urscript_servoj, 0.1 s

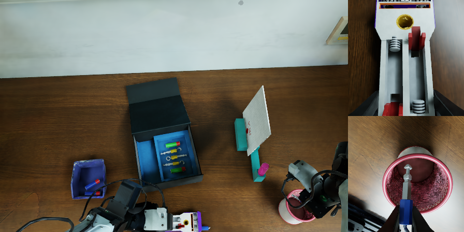R joints -29 83 66 -75 -2 -62, 205 -357 149, -1 5 -100, 55 -84 -5, 11. L joints -29 89 27 -7 33 56, 185 41 20, -1 -63 -77, -100 1 1, 44. Camera 60 -7 941, 47 0 -88, -3 -100 -1
servoj([-0.5114, 1.4476, 1.1439, -1.3127, -0.0353, -1.0877]) # right
rq_move(227) # right
servoj([-0.4981, 1.5566, 0.4705, -0.1155, 0.5822, 0.9775]) # left
rq_move(146) # left

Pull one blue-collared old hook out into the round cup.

servoj([-0.5310, 1.4453, 1.1430, -1.2924, 0.0022, -1.0720]) # right
rq_move(255) # right
rq_move(181) # left
